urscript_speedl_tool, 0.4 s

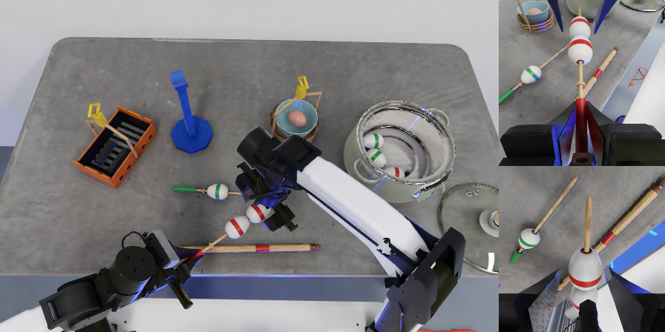R 27 709 250, -22 97 -6, 59 8 -80, 57. L -97 722 157, 64 61 47, 59 0 -81, 13. Camera 852, 2 89 45, 100 -2 0

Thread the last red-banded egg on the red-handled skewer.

speedl(in_tool([0.005, 0.001, -0.061, 0.01, 0.00, 0.01]), a=5) # right
rq_move(88) # right
speedl(in_tool([-0.003, 0.000, 0.000, 0.00, -0.01, 0.00]), a=5) # left
rq_move(255) # left
